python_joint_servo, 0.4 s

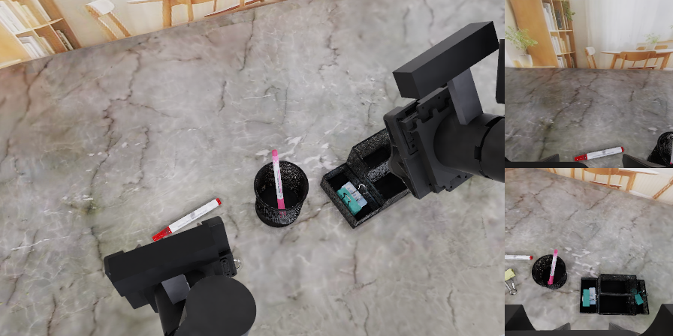R joints -9 80 95 -65 -15 -23, 323 -248 279, 66 15 -74, 30 -95 7, 44. L joints -46 71 53 -9 -49 -21, 321 56 211, 95 10 -30, 10 -100 -1, 74. Camera 147 1 742, 42 -12 -90, -27 -96 0
right.servo_j([-0.162, 1.398, 1.662, -1.129, -0.262, -0.404])
right.gripper.move(0.044)
left.servo_j([-0.800, 1.240, 0.919, -0.157, -0.847, -0.363])
left.gripper.move(0.074)

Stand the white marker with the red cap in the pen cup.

right.servo_j([-0.062, 1.516, 1.775, -1.205, -0.309, -0.503])
right.gripper.move(0.043)
left.servo_j([-0.594, 1.063, 0.865, -0.357, -0.590, -0.271])
